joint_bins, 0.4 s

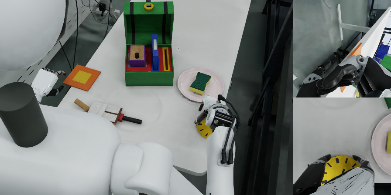R joints -8 -29 -5 -108 46 14 53, 428 -311 38, 6 34 -94, 99 -15 1, 51, tips 10 94 191, 9 172 202, -6 116 148, -24 121 145, -43 126 152. L joints -13 23 -19 -67 -68 -1 40, 517 252 4, 69 -45 -57, 57 -16 81, 44, tips 36 97 188, 39 171 198, 43 120 148, 60 122 142, 74 130 132. Camera -249 -266 938, 62 13 -77, 21 -98 0

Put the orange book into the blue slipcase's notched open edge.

128 128 128 128 128 128 128 150 128 128 128 128 128 128 128 128 128 128 128 128 128 128 128 120 120 124 137 124 131 128 109 128 128 128 128 128 128 128 128 128 128 128 128 128 128 128
